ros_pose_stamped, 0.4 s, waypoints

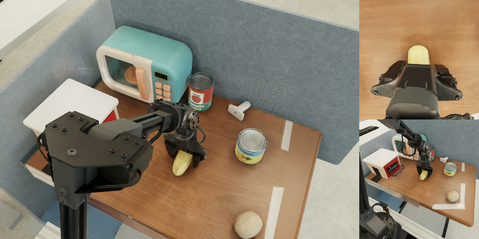R 331 11 18, 0 0 -100, 7 -100 0, 47. Camera 21 -146 596, 54 30 -78, 48 -88 0
pose: {position: {x: 0.3305, y: 0.0113, z: 0.0179}, orientation: {x: -0.999, y: -0.035, z: -0.002, w: 0.001}}
gripper: {position: 0.0472}

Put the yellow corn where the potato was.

pose: {position: {x: 0.3291, y: 0.0112, z: 0.0177}, orientation: {x: -0.999, y: -0.041, z: 0.001, w: 0.003}}
gripper: {position: 0.0036}
